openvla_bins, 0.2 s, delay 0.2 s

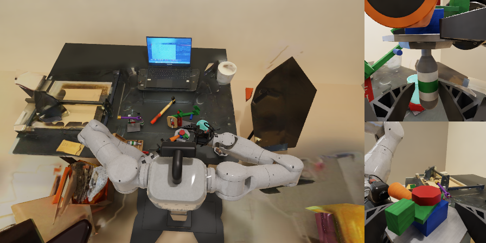R -4 77 1112, -97 -16 19, 24 -84 50, 84. L -5 113 1166, 78 -51 36, 62 68 -39, 42. Camera 1261, 1 -50 -86

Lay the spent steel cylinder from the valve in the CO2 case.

128 128 128 128 128 128 123 128 128 128 128 128 128 0
